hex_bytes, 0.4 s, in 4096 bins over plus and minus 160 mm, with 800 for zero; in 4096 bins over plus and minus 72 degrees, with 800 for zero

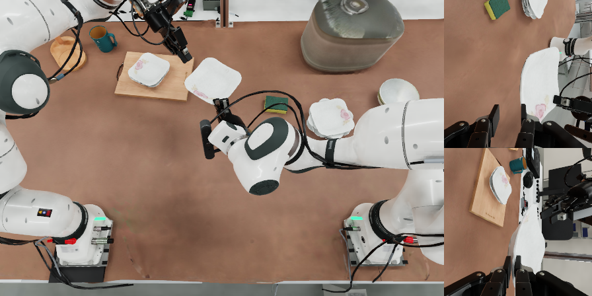R -23 727 431, -32 39 86, -6 -92 39, 10. L -128 715 597, 56 61 -57, 46 -79 -40, 32. Camera 1032, -1 93 36, 100 1 0

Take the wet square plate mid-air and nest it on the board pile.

80880A7F87FD8007FCFF080180B7FB80A8037FBA32
